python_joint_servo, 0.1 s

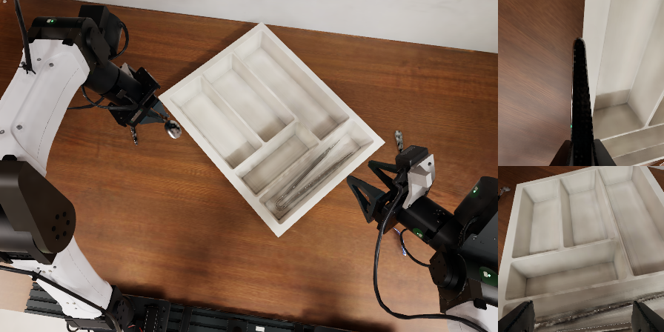R joints -10 65 40 -18 -50 -24, 313 -173 213, 60 67 -44, 67 -72 -18, 53. L joints 5 117 103 -77 25 -43, 397 220 141, 1 -44 -90, 76 -58 29, 11. Camera 152 6 747, 26 4 -96, 15 -99 0
right.servo_j([-0.182, 1.136, 0.706, -0.312, -0.873, -0.424])
right.gripper.move(0.053)
left.servo_j([0.089, 2.047, 1.804, -1.341, 0.443, -0.757])
left.gripper.move(0.011)

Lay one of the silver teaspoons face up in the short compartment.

right.servo_j([-0.129, 1.139, 0.630, -0.138, -0.931, -0.340])
right.gripper.move(0.054)
left.servo_j([0.054, 1.988, 1.776, -1.369, 0.585, -0.864])
left.gripper.move(0.000)
